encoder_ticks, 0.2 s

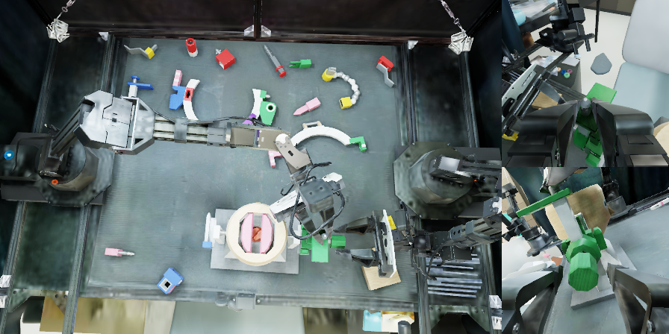R joints 75 18 66 77 -90 17, -171 -204 122, 2 100 0, 92 -2 -38, 45. L joints 0 37 -29 -64 59 83, -173 -153 215, -78 -44 -45, -49 87 -1, 12. Camera -254 -10 1008, 27 1 -96, 4 -100 0
2903,2255,2799,2923,1021,2246,45,2045,2471,1713,1320,2721,2995,12

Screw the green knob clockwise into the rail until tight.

2907,2254,2787,2929,1023,1907,45,2047,2475,1708,1323,2723,2992,0
